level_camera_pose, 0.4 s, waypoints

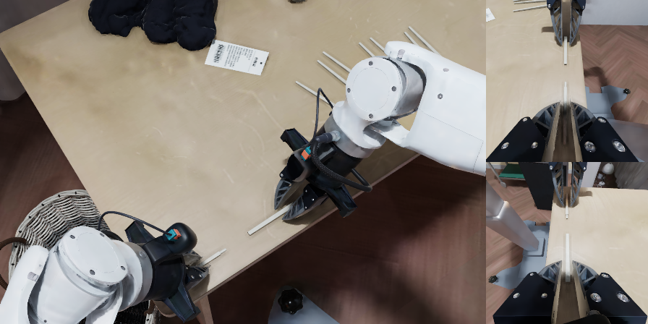R 65 806 336, -47 82 -33, -57 1 82, 17. L -66 807 247, 47 82 32, 57 0 -82, 18. Camera 820, 0 89 46, 100 0 0
R516701334453582467443501582017 L483702312547582532557500418018

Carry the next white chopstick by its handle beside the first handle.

R524694341446582481467500594017 L486693316547582532556500417018
